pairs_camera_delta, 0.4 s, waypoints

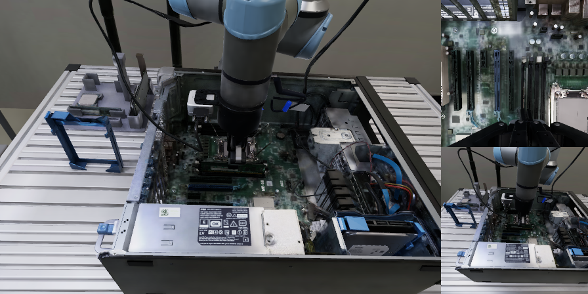R 27 34 555, -5 69 72, 1 -72 69, 3. Camera 482, 5 -69 -72

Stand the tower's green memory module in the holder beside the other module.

position x=-45 y=-124 z=-78 rotation rx=-0.1 ry=-0.1 rz=+0.0 grip=-3
